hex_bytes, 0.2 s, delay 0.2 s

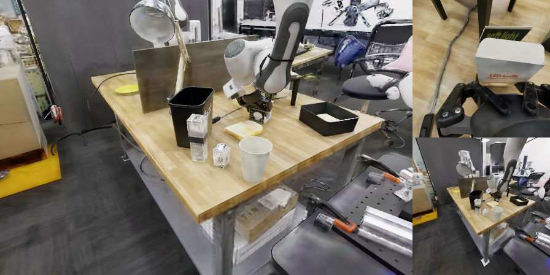R 206 402 901, 35 81 47, 80 0 -60, 74. Camera 444, -1 50 87, 100 3 0

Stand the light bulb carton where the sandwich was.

7ED80980A800800800000
